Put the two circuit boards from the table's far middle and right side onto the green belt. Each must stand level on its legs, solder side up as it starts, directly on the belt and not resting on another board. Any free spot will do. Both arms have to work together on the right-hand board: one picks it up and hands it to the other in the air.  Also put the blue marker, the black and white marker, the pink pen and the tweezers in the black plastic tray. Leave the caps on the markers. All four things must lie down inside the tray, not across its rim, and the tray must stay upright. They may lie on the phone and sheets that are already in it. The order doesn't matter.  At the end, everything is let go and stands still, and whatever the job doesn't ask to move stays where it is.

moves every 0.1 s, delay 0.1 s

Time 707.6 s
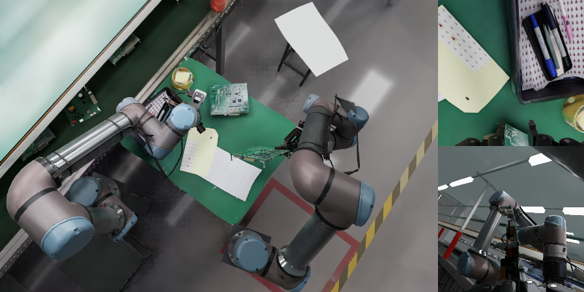C578 R552805309406471481494459591005 L482826345508595531445478581028

L569445445514524495500
L576434427515528493500
L577427412516530491500
L561439426513525492500
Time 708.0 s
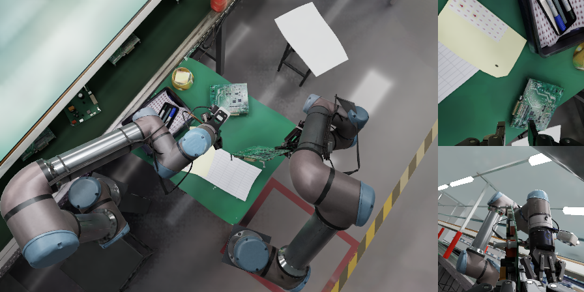C578 R552805309406471481494459591005 L502811330521589540464469588028

L559435415513526491500
L551437414512525491500
L544440417511523491500
L534451431508518493500
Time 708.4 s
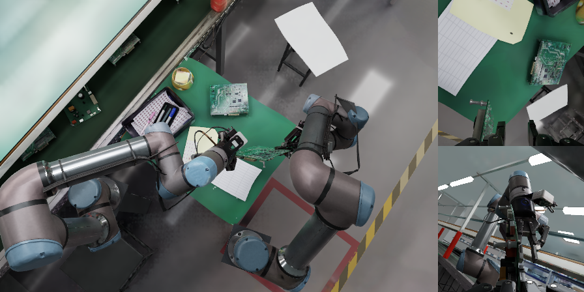C578 R552805309406471481494459591005 L517795310537582543482461590028

L522466452506512495500
L513479471503507497500
L506488485502504498500
L503493492
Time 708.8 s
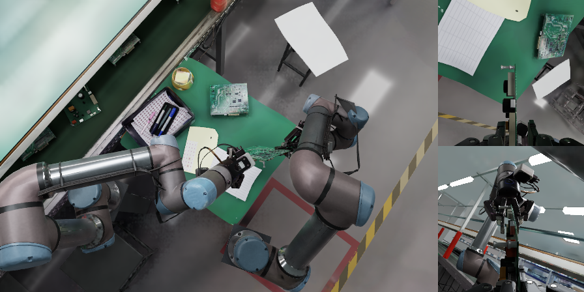C578 R552805309406471481494459591005 L523786297546578542490457590028

L501496496
L501497498
L501498499
hold
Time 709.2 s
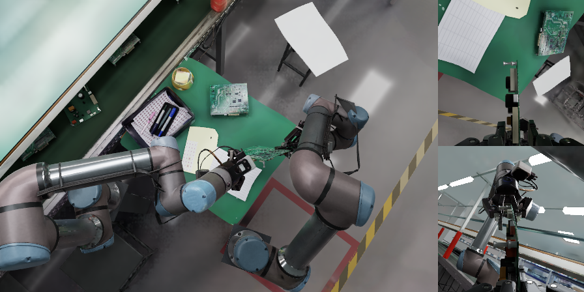C578 R552805309406471481494459591005 L524785295547578542491457590028

hold
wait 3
L501504502
L502507504
L503510505
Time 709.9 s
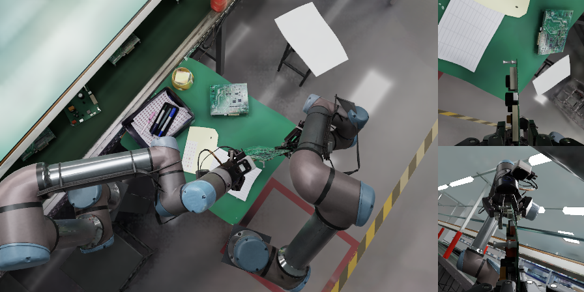C578 R552805309406471481494459591005 L524785295547577542491456590028

L504514506
L503512505
L504512505
L504511505
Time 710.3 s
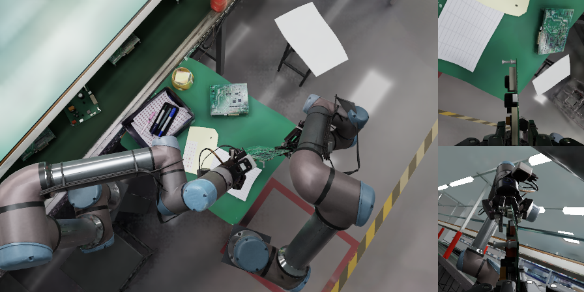C578 R552805309406471481494459591005 L525787296548577542491456590028

L505511505
L504511505
L504511504
L504510504
